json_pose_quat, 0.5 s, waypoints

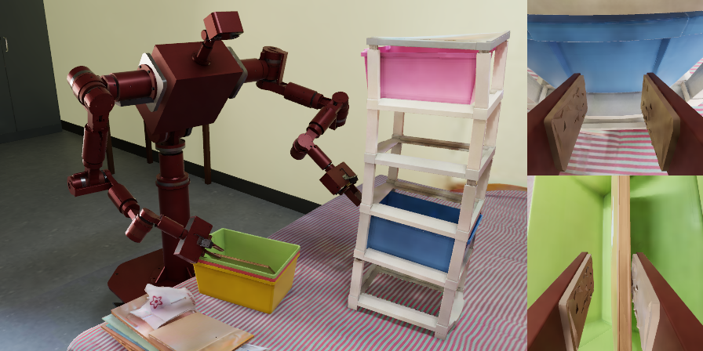R 292 -122 168, 33 72 -62, 28 -70 -66, 20. L 576 281 343, 75 20 -62, 26 -96 0, 31. Camera 1510 -999 1000, -70 63 -34, 67 75 0
{"right": {"position": [0.292, -0.122, 0.168], "rotation": [0.384, -0.897, -0.063, -0.210], "gripper": 0.020}, "left": {"position": [0.576, 0.281, 0.343], "rotation": [0.057, -0.893, -0.120, -0.430], "gripper": 0.031}}

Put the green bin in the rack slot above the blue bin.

{"right": {"position": [0.283, -0.144, 0.203], "rotation": [0.384, -0.897, -0.063, -0.211], "gripper": 0.026}, "left": {"gripper": 0.030}}
